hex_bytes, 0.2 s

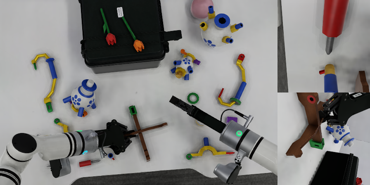R 100 854 209, -77 30 56, -38 -92 -4, 32. L -23 954 144, 70 69 21, -30 0 95, 7. Camera 977, 0 96 27, 100 0 0

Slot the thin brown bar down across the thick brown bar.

80080080080080080076E80880B8017FF7FD7FFFFF
